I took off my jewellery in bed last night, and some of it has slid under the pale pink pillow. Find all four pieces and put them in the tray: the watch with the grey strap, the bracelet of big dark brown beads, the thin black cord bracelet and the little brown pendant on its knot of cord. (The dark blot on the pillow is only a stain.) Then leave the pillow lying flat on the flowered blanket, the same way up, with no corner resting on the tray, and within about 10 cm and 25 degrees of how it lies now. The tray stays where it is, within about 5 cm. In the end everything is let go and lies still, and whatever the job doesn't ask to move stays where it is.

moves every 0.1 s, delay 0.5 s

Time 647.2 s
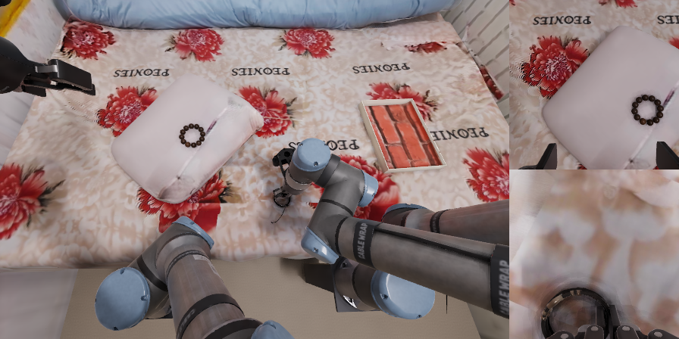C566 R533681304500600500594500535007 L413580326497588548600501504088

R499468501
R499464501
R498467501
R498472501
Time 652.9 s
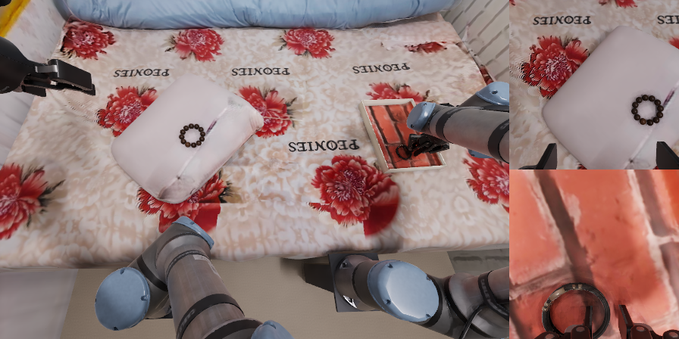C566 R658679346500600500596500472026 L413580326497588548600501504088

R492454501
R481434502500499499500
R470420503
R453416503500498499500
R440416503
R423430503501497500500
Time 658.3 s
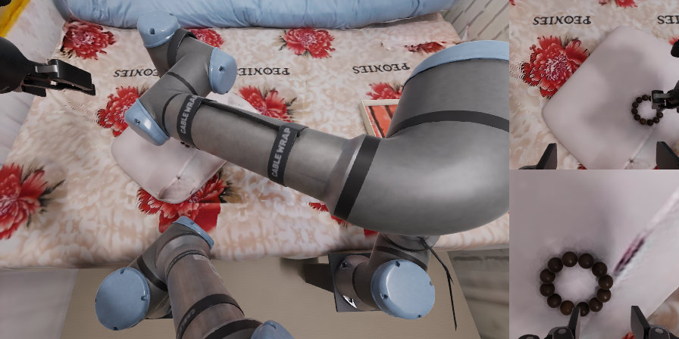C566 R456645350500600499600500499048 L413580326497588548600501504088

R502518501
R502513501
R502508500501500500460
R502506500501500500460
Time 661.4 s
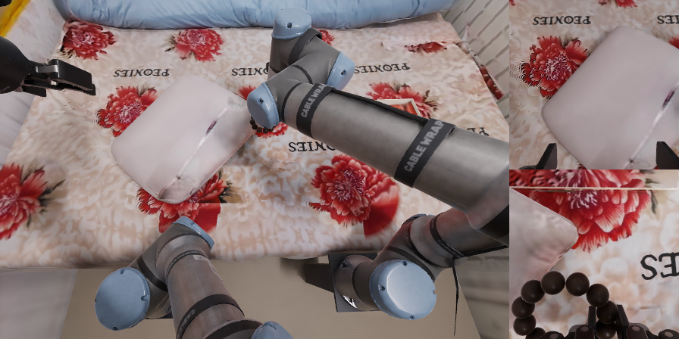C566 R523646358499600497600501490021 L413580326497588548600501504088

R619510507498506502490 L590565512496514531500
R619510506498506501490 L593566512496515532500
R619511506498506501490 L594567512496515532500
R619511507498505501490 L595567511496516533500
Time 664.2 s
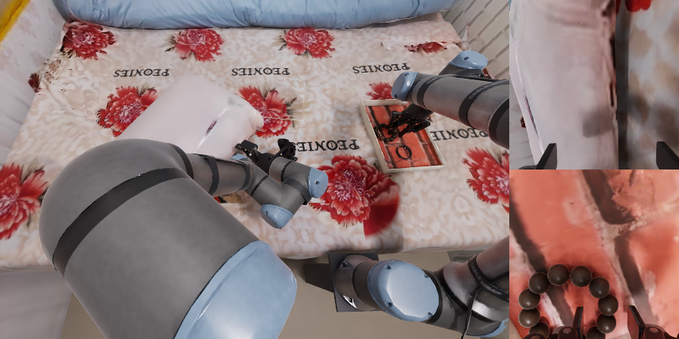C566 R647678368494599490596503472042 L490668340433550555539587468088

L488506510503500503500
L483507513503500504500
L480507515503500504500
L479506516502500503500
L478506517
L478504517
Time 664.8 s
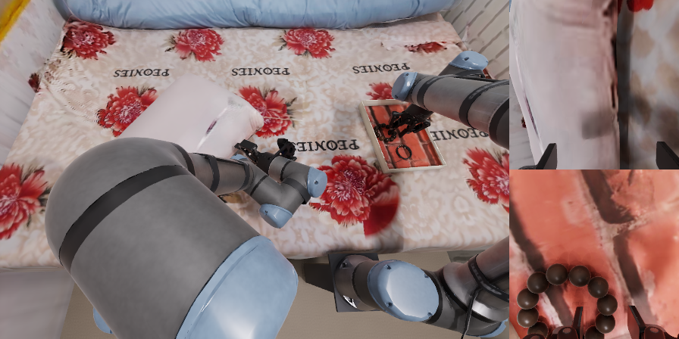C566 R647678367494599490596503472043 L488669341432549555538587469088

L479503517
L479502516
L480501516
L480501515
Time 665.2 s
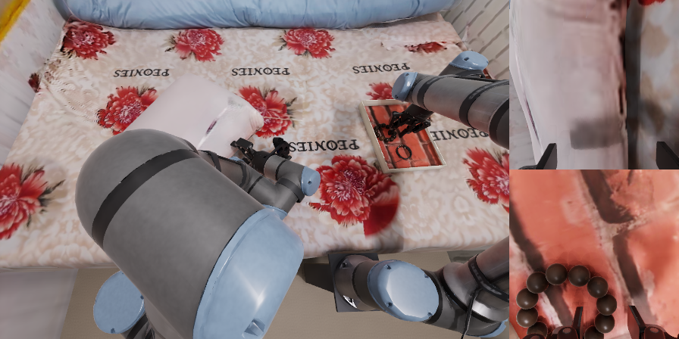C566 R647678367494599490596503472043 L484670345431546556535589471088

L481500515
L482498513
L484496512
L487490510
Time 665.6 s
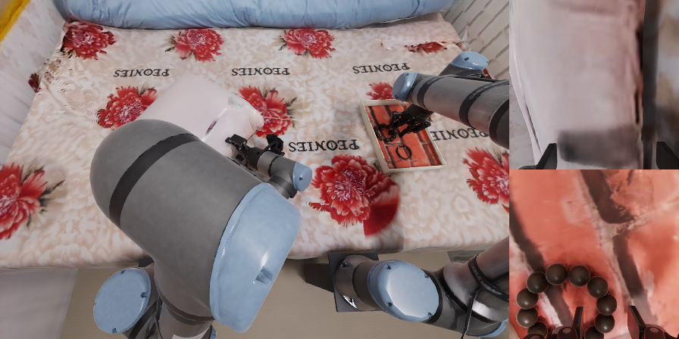C566 R647678367494599490596503472043 L479671349431545556535589472088

L489484508
L490472507
L491461507
L489448508
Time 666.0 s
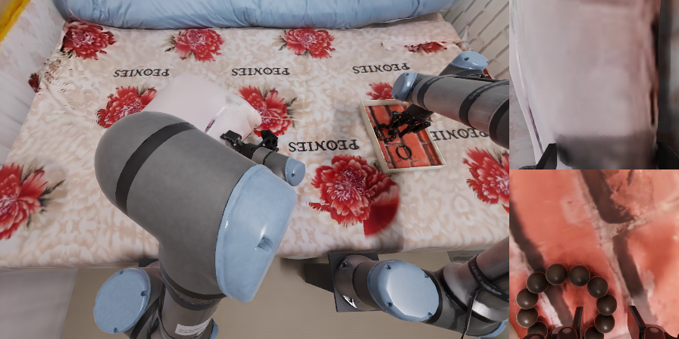C566 R647678367494599490596503472043 L475671352431545556535589472088

L487438510
L483426513499500499500
L480418517
R500494501 L474413522497500496500
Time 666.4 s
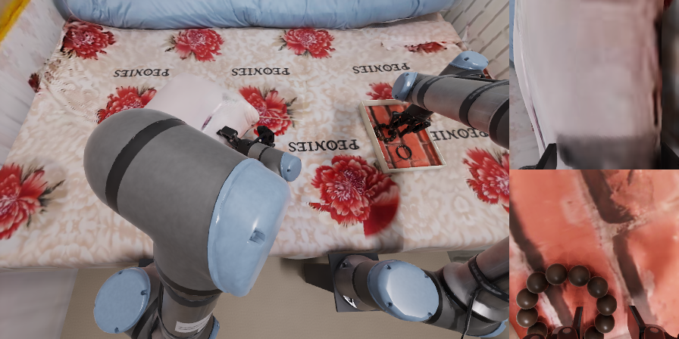C566 R647678367494599490596503472043 L472667355431545556535589471088

R500489501 L469410525495500493500
R494473501500499500500 L462412530492500490500
R488459501500497500500 L457414534490500487500
R471447498501494500500 L452418538487500484500
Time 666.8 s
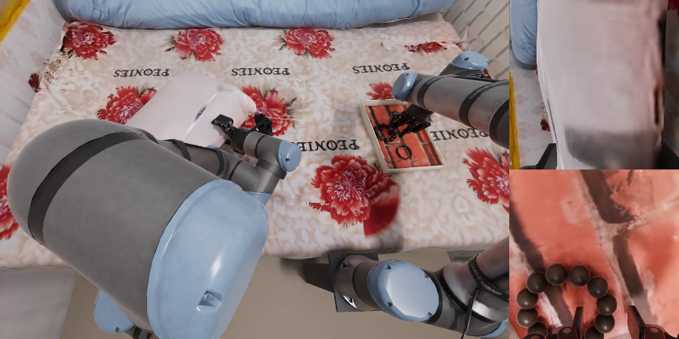C566 R647678367494599490596503472043 L469654357431545556535589471088

R455439495501490499500 L447422542486500482500
R434444492502485499500 L443429545485500480500
R418451489503481499500 L440434547484500480500
R405466486503476500500 L439443548485501480500
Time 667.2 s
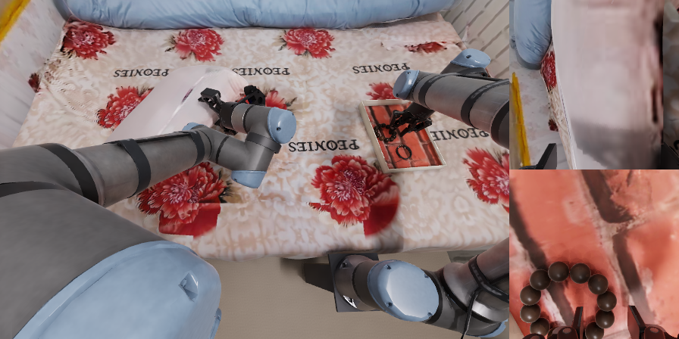C566 R646675367494599490596503473043 L461631364434552553540585466088

R397478485503473500500 L438450549485501481500
R392488485503471500500 L439460548486500482500
R390494485503471500500 L441468547487500483500
R388497485504471500500 L445477544488500485500
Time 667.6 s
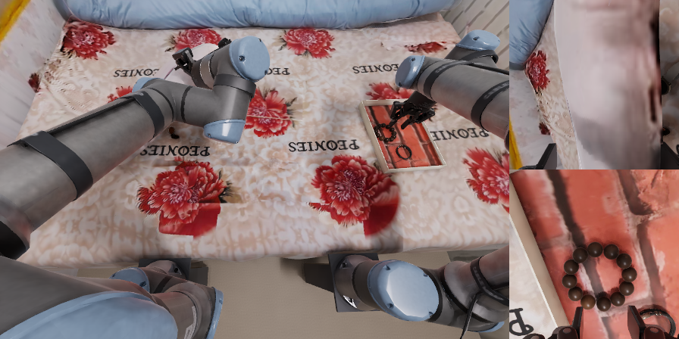C566 R634661367495599491598503482043 L448613375443568546552573457088

R388499484504471500500 L448483541489500486500
R387500484504470500500 L454489536490500488500
R387501484504470499500 L460493532491500489500
R387501485503470499500 L469495525493500491500
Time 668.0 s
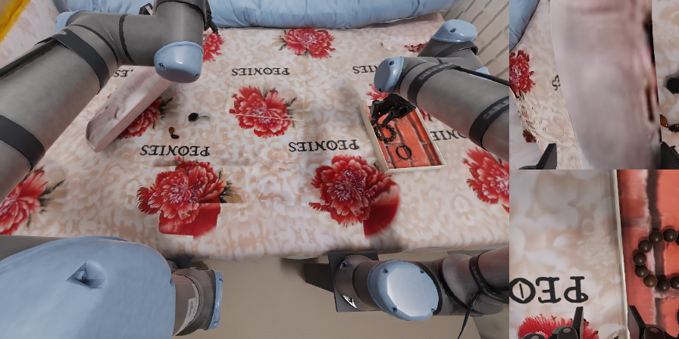C566 R609655363497600493600503504043 L433602387455581536563558448088

R387501485503470499500 L476497519495500493500
R392501485503472500500 L484498512497500495460
R398501486503473500500 L491499507498500497460
R417501488503478500500 L495500504499500498460
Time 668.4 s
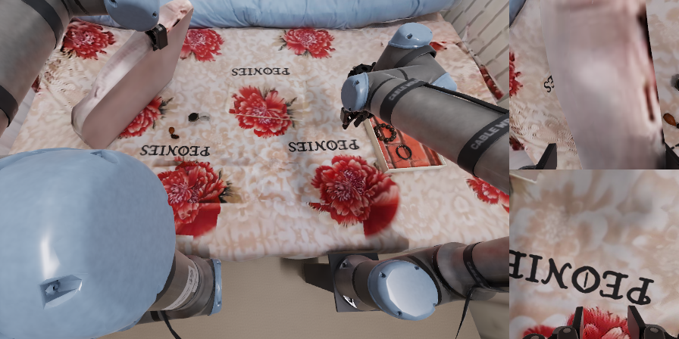C566 R582655360499600495596503528043 L421598396464589529569546444088

R434501490502483500500 L498500502
R456501494501489500500 L499500501500500500460
R473501497501493500500 L500502500499500500460
R486501499501496500500 L500502500499500500460
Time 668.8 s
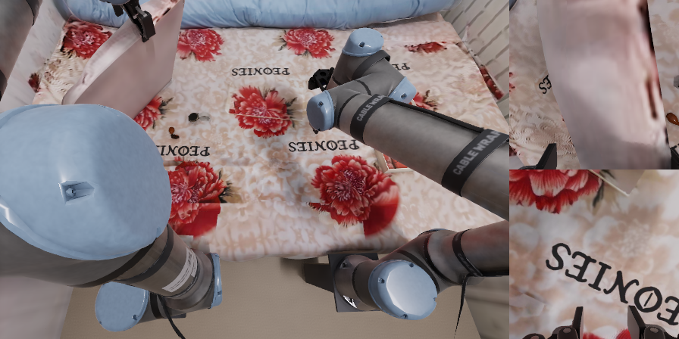C566 R555655356500600498586501551043 L415597401469592525571540442088

R493501500 L500502500499500500460
R497501500 L501503499499500500460
L501503499
L501503499
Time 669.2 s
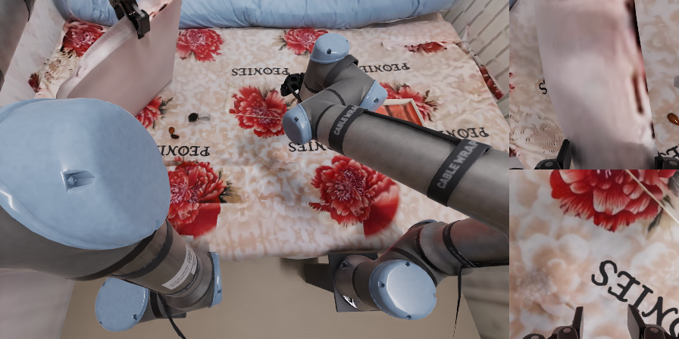C566 R541655354500600500579500562043 L415596401470592525571539442064

L501503499
L501503499
L501503499
L501503499
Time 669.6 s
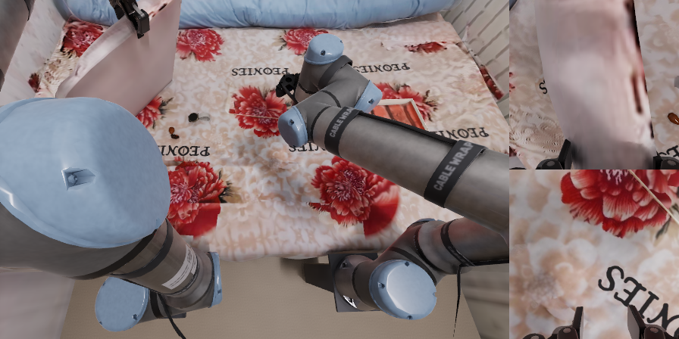C566 R539655354500600500578500563043 L415596401469592525571539442063

L501503499
L501503499
R493501503500498500500 L501503499
R485501506500496501500 L501503499
R466503514501491503505 L501503499
R448503521502486505505 L501503499
R428505529503480507508 L501503499
R413507534504475508508 L501503499
R403508538504472509508 L501503499
R398509540504471510506 L501503499
R395509541504470510508 L501503499
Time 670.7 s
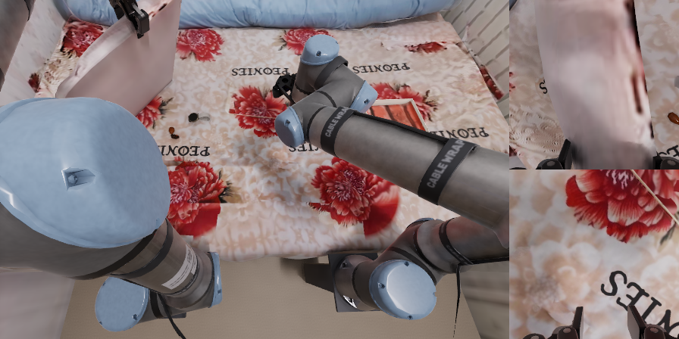C566 R534656355499600501574500567043 L415596401469592525571540442063

R394509541505470510507 L501503499
R393509541505470510509 L501503499
R393509541505470510507 L501503499
R393510541505470510509 L501503499
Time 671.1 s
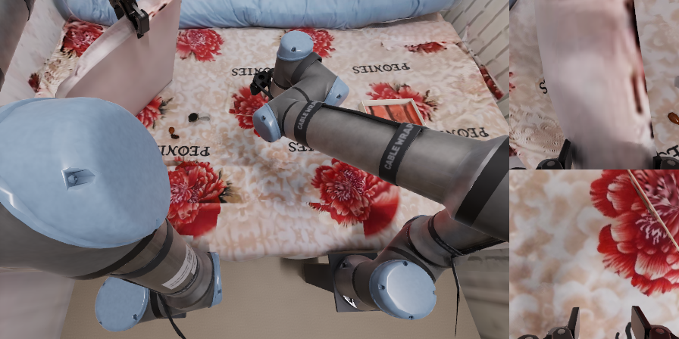C566 R514658363492600502559503581051 L415596401469592525571540442063

R393510541504469510507 L501503499
R399509539504471510507 L501503499
R404509537504472509506 L501503499
R423507530503478508505 L501503499
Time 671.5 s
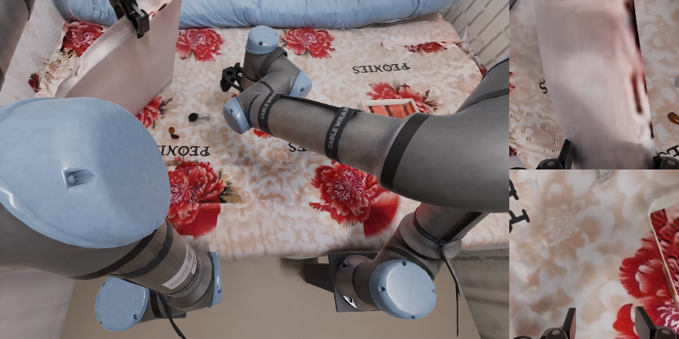C566 R488660373483599503536504593057 L415596401469592525571540442063

R439505523503482506500 L501503499
R460503515502489504500 L501503499
R475501509501493503500 L501503499
R486500505500496501500 L501503499
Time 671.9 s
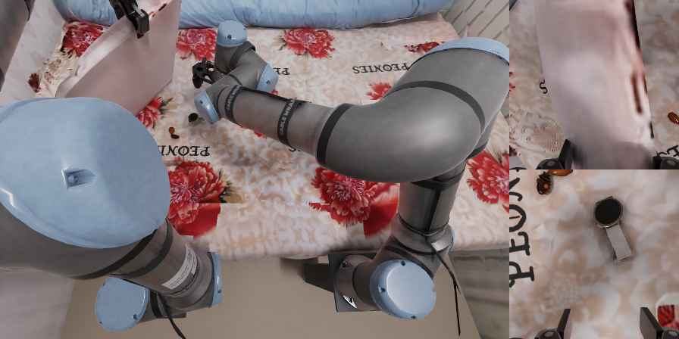C566 R463663383475597501512502599065 L415596401469592525571540442063

R493500502 L501503499
R496500501 L501503499
R498499500 L501503499
L501503499
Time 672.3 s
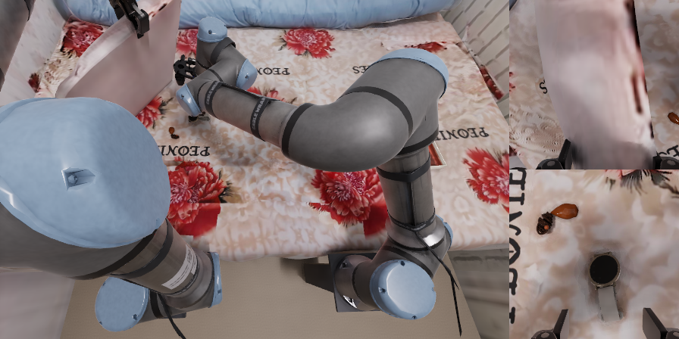C566 R450664388470595499498500600068 L415596401469592525571540442063

L502503499
L501503499
L501503499
L501503499
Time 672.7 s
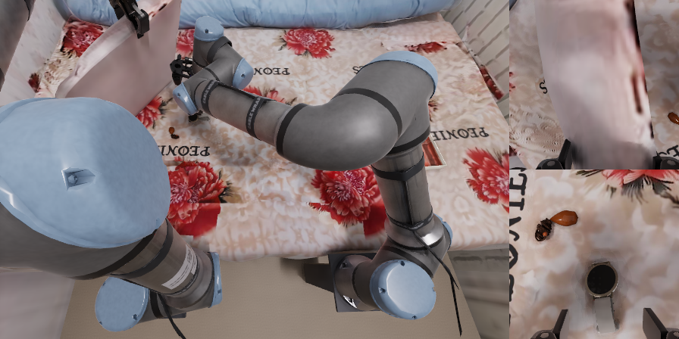C566 R448664388470595498496500600068 L415596401469592525571540442063

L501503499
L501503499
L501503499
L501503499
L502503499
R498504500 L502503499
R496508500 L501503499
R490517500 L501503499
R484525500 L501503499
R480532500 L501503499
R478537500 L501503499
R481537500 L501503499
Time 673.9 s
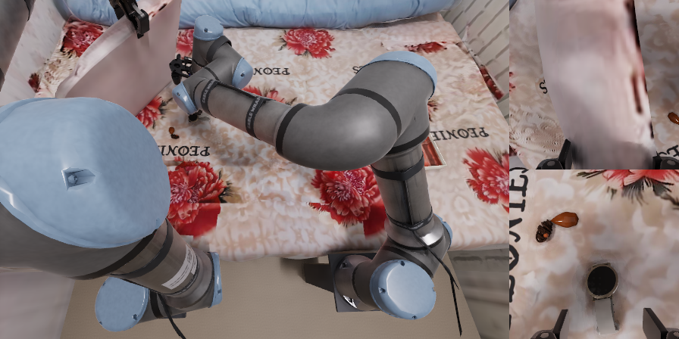C566 R448664388470595498496501600068 L415596401469592525571540442063

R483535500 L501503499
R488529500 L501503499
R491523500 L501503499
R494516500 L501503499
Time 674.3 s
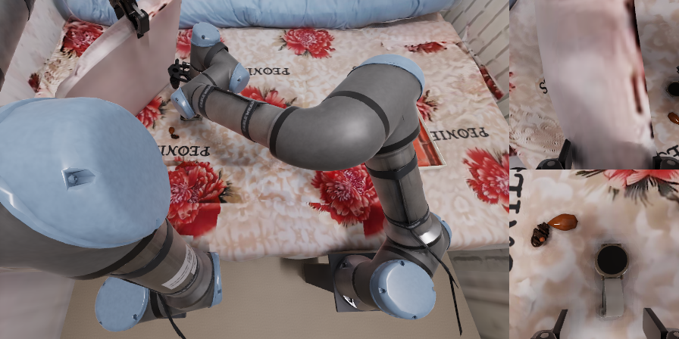C566 R444671388470595498496501600068 L415596401469592525571540442063

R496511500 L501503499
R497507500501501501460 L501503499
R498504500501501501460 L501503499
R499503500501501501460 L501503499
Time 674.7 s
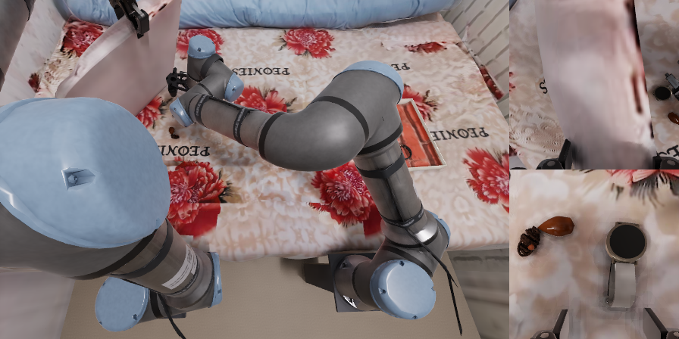C566 R440678388470595498496501600068 L415596401469592525571540442063

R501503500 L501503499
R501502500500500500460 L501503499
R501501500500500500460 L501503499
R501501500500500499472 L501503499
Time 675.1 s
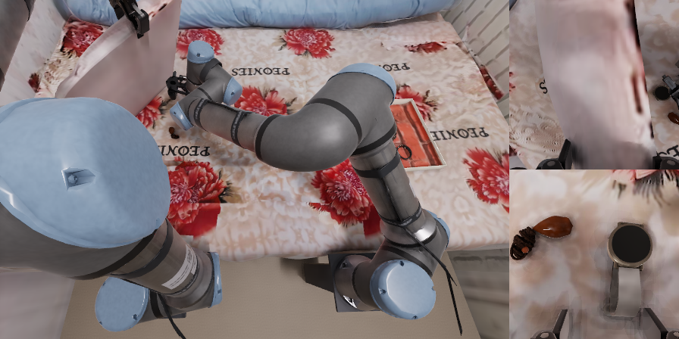C566 R439681388469595499496500600068 L415596401469592525571540442063

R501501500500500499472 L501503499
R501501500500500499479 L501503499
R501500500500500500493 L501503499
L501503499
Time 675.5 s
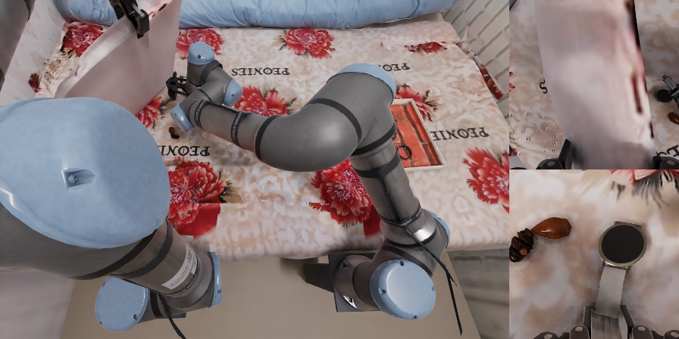C566 R439681388469595499497500600028 L415596401469592525571540442063

L501503499
R500500500 L501503499
L501503499
L502503499
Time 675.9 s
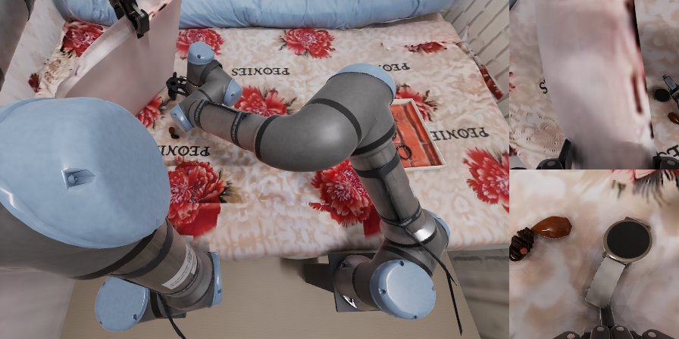C566 R439681388469595499497500600000 L415596401469592525571540442063

L501503499
R502498500 L501503499
R503495500 L501503499
R507487500500500500514 L501503499
R510478501500500500505 L501503499
R508469501500503501521 L501503499
R505463501500505501521 L501503499
R494464502501514504534 L501503499
R483467503502522507534 L501503499
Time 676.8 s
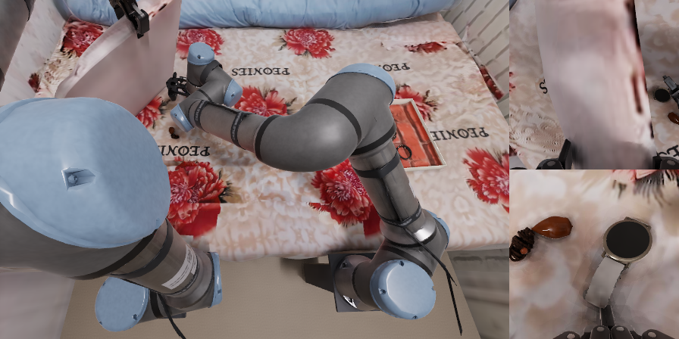C566 R439681388469595499497500600000 L415596401469592525571540442063

R473475504502530509540 L501503499
R465481504503535511537 L501503499
R468487503502531510531 L501503499
R472491503502527509520 L501503499
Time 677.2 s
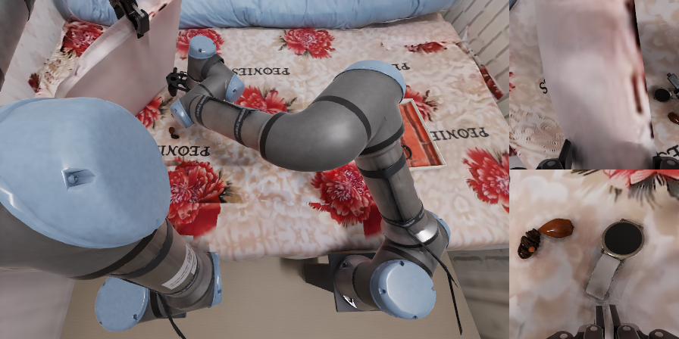C566 R440674388468595499499500600015 L415596401469592525571540442063

R481494502501518506513 L501503499
R488496501501511504506 L501503499
R493498501500506502500 L502503499
R497499500500503501500 L501503499
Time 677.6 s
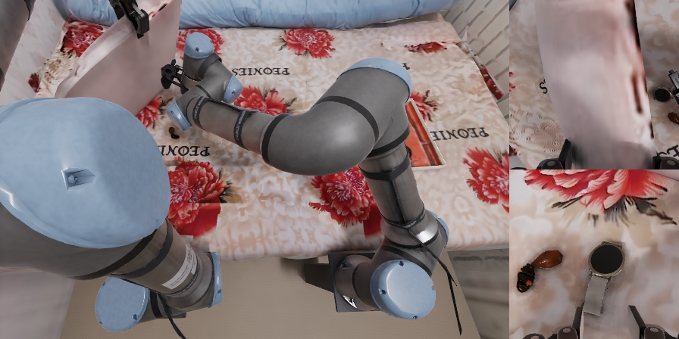C566 R434669389463592510524499597050 L415596401469592525571540442063

L501503499
L501503499
L501503499
L501503499
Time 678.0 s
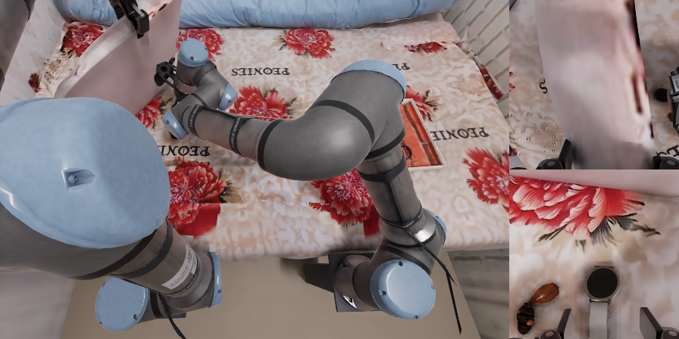C566 R430668389460590516537500593063 L415596401469592525571540442063

L501503499
L501503499
L501503499
L501503499
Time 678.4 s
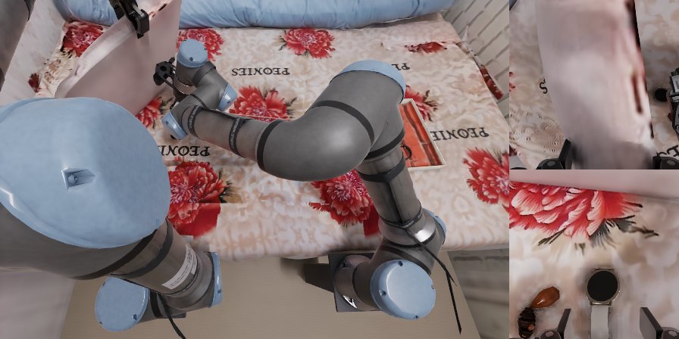C566 R429667389460590517539500592063 L415596401469592525571540442063

L501503499
R497504502 L501503499
R494508503 L502503499
R487517506 L502503499
R481524509 L501503499
R479529510 L501503499
R478531510 L501503499
R482528508 L501503499
R485525507 L501503499
R489518505 L501503499
R493513503 L501503499
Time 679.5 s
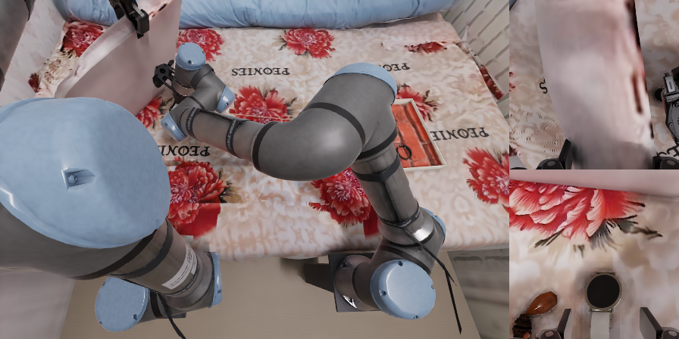C566 R427671390460590517539500592063 L415596401469592525571540442063

R495508502501500500460 L501503499
R497504501501500500460 L501503499
R498502501500500500460 L501503499
L501503499
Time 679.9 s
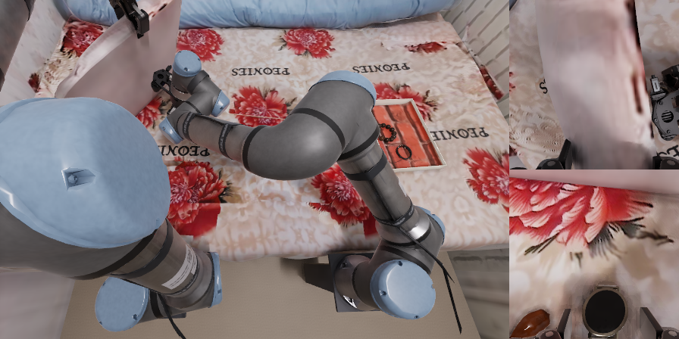C566 R422679392460590517539500592063 L415596401469592525571540442063

R499500501500500500460 L501503499
R499500501500500500461 L501503499
R500500501500500500461 L501503499
R500500501500500500461 L501503499
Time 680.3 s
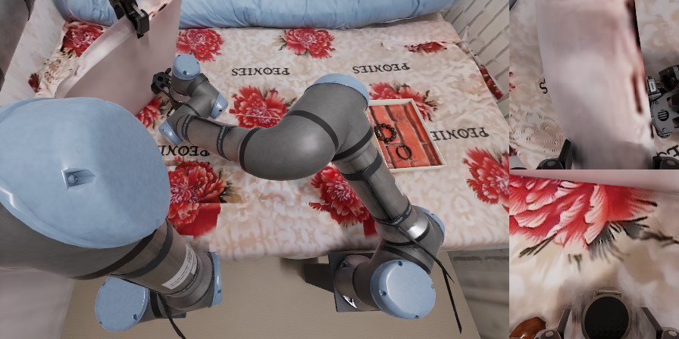C566 R421681392460590517539500592052 L415596401469592525571540442063

L502503499
L501503499
L501503499
L501503499
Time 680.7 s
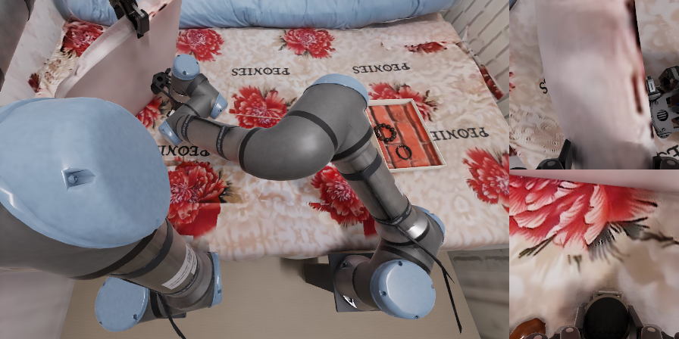C566 R421681393460590517539500592039 L415596401469592525571540442063

L501503499
L501503499
L501503499
L501503499
L501503499
R501496499 L501503499
R503492498 L501503499
R512480498 L502503499
R522468497 L501503499
R541455498 L501503499
R557447498 L501503499
R576445499 L501503499
R589446499500501501490 L501503499
R600454499500505500490 L501503499
R607461499500508500490 L501503499
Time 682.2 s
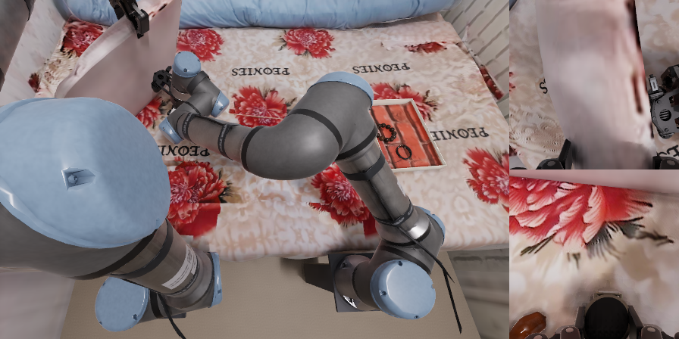C566 R423677393460590517539500592039 L415596401469592525571540442063

R612472499500512500490 L501503499
R615480499500515500490 L501503499
R618488499500516500490 L502503499
R619493499500518500490 L502503499
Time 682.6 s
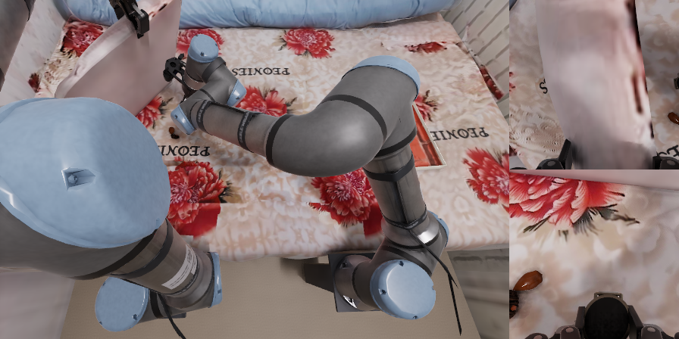C566 R440665393460590517539500592039 L415596401469592525571540442063

R619496498500518500490 L501503499
R619497498500519499490 L501503499
R619498498500519499490 L501503499
R620498498500519499490 L501503499
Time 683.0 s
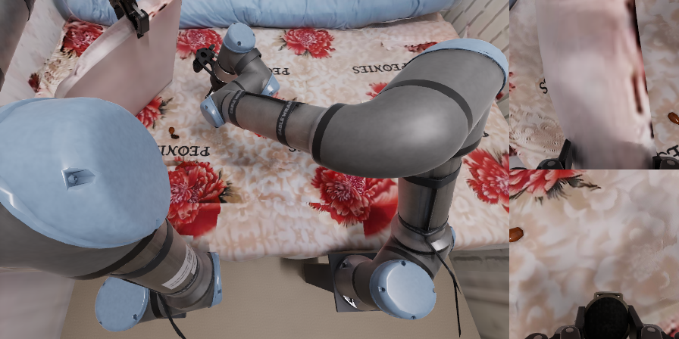C566 R466658393462590520547500588039 L415596401469592525571540442063

R620498498500519499490 L501503499
R620498498500519500490 L501503499
R620498498501519500490 L501503499
R619499498501519500490 L501503499
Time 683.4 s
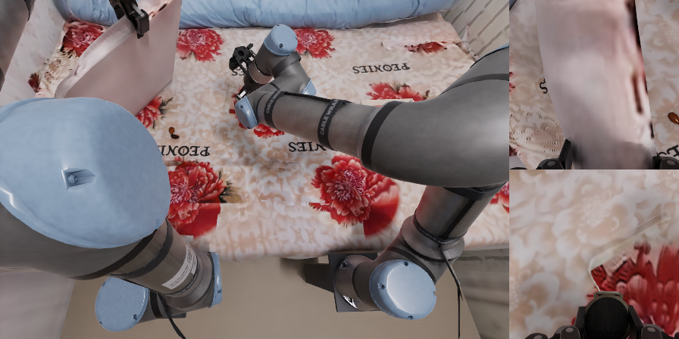C566 R495657394466590525560500580039 L415596401469592525571540442063

R619499498501519499490 L501503499
R619499498500519499490 L501503499
R619499497500519499490 L502503499
R619499497500519499490 L501503499
